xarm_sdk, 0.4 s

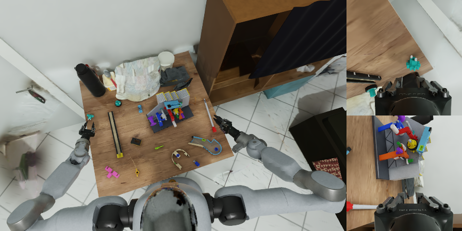R 460 -294 174, 77 57 -28, 34 0 94, 26. L 528 510 73, 87 7 -49, 15 91 39, 34. Camera 78 -21 1264, 36 -2 -93, -8 -100 -1
right.set_servo_cartesian([460.0, -294.1, 173.7, 106.6, -11.3, 123.2])
right.set_gripper_position(214)
left.set_servo_cartesian([527.7, 510.3, 73.3, 141.4, 50.9, 138.7])
left.set_gripper_position(283)

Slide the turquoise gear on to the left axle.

right.set_servo_cartesian([460.1, -294.2, 173.7, 106.6, -11.3, 123.1])
right.set_gripper_position(219)
left.set_servo_cartesian([534.8, 529.1, 52.3, 140.6, 50.7, 138.3])
left.set_gripper_position(289)
